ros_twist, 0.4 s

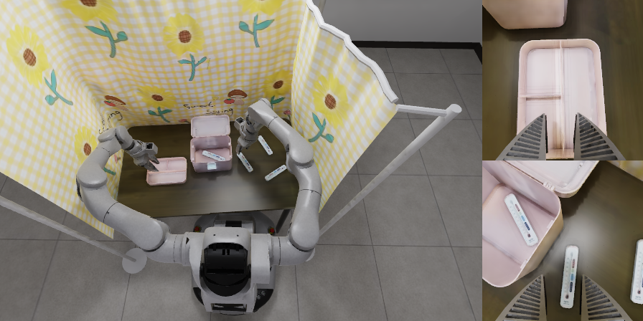R 594 -39 136, 9 16 -98, 63 -77 -7, 49. L 508 423 85, 3 -26 -97, -100 -9 0, 39. Camera -155 -40 1425, 47 0 -88, 2 -100 1

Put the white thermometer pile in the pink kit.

right_twist: {linear: {x: 0.000, y: -0.017, z: -0.040}, angular: {x: -0.07, y: -0.03, z: -0.11}}
right_gripper: {position: 0.050}
left_twist: {linear: {x: 0.000, y: 0.000, z: 0.000}, angular: {x: 0.00, y: 0.00, z: 0.00}}
left_gripper: {position: 0.040}
